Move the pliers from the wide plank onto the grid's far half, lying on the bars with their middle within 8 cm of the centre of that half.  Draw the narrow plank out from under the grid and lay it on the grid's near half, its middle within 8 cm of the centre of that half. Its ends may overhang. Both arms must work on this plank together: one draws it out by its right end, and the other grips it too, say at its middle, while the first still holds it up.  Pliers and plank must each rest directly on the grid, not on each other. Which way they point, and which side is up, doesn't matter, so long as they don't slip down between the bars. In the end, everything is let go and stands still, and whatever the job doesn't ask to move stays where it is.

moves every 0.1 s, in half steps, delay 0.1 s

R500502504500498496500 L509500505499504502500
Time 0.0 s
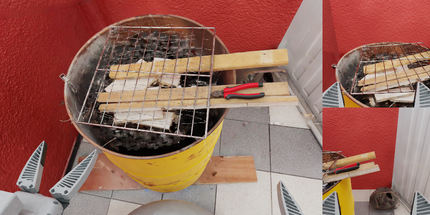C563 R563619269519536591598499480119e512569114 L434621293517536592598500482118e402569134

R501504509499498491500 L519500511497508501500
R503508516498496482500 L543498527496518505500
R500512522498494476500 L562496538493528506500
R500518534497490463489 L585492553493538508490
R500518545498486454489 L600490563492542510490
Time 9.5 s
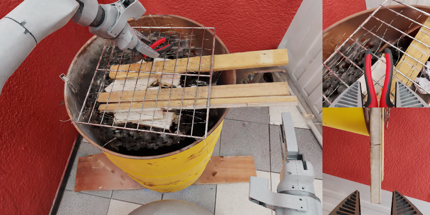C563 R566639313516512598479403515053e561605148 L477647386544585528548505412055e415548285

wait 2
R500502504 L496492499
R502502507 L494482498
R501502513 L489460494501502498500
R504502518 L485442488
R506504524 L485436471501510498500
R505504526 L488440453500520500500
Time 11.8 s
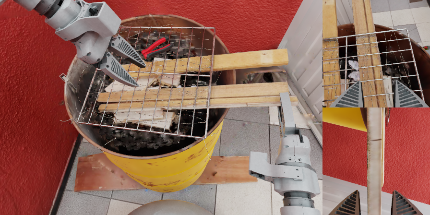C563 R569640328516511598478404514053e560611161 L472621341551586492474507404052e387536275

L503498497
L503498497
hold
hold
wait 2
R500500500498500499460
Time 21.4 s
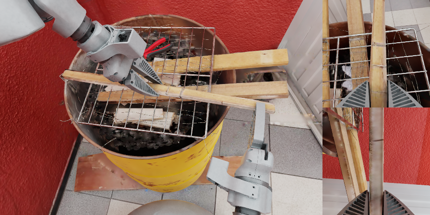C563 R549630320528499596493400501022e541613157 L483636338552585492475506403028e392538278

hold
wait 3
R500508500 L499504502
R500514500 L502510501
R502528501 L502524501
R504538501 L504536501
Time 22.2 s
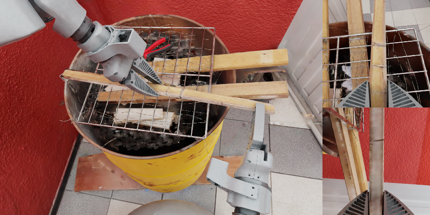C563 R549631319528499596493400501022e540613157 L483637338552585492475506403028e392538278

R504536501 L504536501
R504532501 L504532500
R501524503 L502524501
R501518503 L502518501e507494505
R503510503 L502510501e507488505
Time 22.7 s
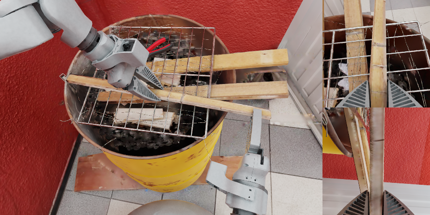C563 R549639319528499596493400502022e539614158 L483644338552585492475506403028e394541279

R503502503 L505498504
R505500504 L505496504
R504502501
hold
hold
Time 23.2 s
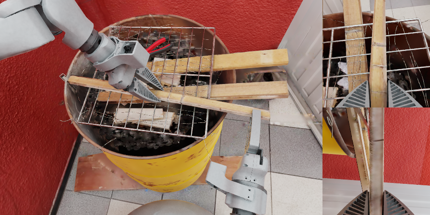C563 R549640319528499596493400501022e539614158 L483645338551585492475506403028e395540279

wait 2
R502500501500500500525 L503500499500500500520
R502500501500500500525 L501500498500500500520
R500500500500500500523 L501500498500500500519
R499498502501500498505 L499502497500500500505
hold
R499496502
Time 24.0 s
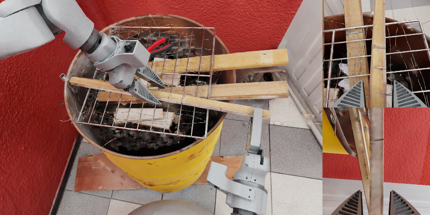C563 R550640319528500596493400502045e539614158 L484644339552585492475507403046e395540279

R498494499
R495496490 L494492500
R493498478 L487482501
R487502450 L474458505
R480504428 L463438507
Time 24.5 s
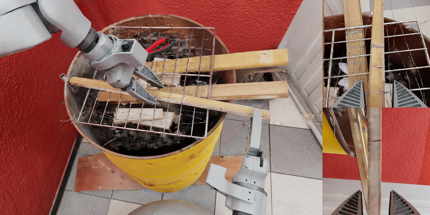C563 R549639317528499596492400501045e538613156 L482642338552585492475506403046e393539278

R477508419 L457430512
R477508419 L457430512
R485506439 L469446510
R490506458 L478462507
R495502479 L490482503e499478497
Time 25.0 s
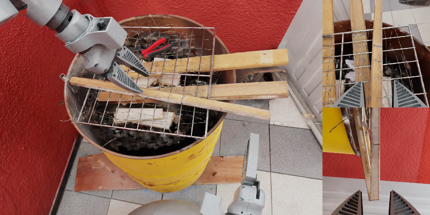C563 R544640301528499596492400501045e537608144 L473628340552585492475507403046e388532275

R497502490 L497492503e502484501
R500500496 L499490508
R500500496 L500494504
L501496503
L501496503
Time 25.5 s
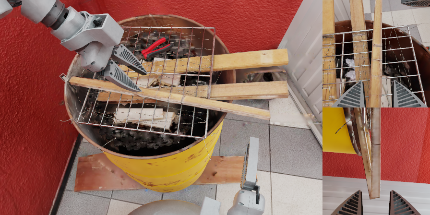C563 R544640299528499596492400501045e537607143 L472627340552585492475506403046e388530275

hold
hold
hold
hold
hold
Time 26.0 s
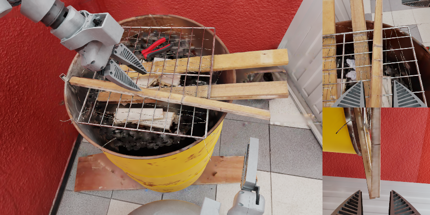C563 R544640299528499596492400501045e537607143 L473627340552585492475506403046e388530275

hold
hold
hold
hold
hold
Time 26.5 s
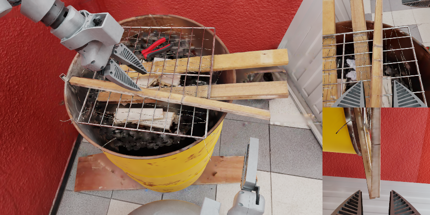C563 R544640299528499596492400501045e537607143 L473627340552585492475506403046e388530275

hold
hold
hold
hold
hold
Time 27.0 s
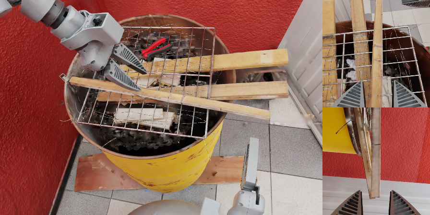C563 R544640299528499596492400501045e537607143 L473627340552585492475506403046e388530275

done
